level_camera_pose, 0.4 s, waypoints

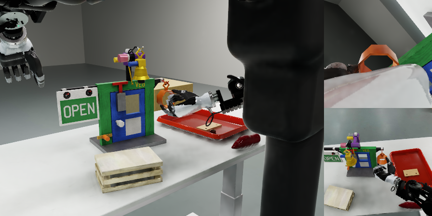R 18 239 1053, -65 -10 75, -58 71 -40, 61, tips -28 94 193, -34 179 213, -42 112 160, -63 117 152, -84 123 145. L -318 137 769, 41 87 28, -57 1 82, 20, tips 23 122 188, 24 179 198, 32 129 148, 54 134 141, 75 138 136. Camera 391, 0 25 97, 100 0 0
R505560513435490575442571460061t500500500i500500500m500500500r500500500l500500500 L421534442541587528443501582020t500500500i500500500m500500500r500500500l500500500

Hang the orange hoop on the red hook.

R504560513435488575442572461016 L421534442541587528443501582025t500501500
